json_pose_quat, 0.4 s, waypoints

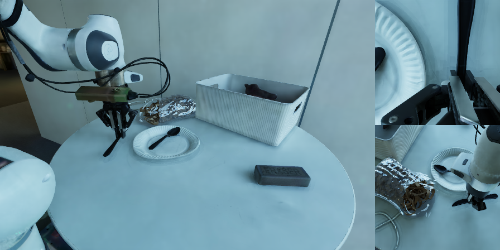R 383 75 34, -1 -3 -100, -31 95 -2, 15. Camera -59 -349 354, 83 34 -44, 39 -92 3
{"arm": {"position": [0.383, 0.075, 0.034], "rotation": [0.008, 0.155, -0.988, 0.011], "gripper": 0.015}}

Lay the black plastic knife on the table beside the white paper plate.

{"arm": {"position": [0.380, 0.082, 0.021], "rotation": [0.001, 0.155, -0.988, 0.000], "gripper": 0.003}}
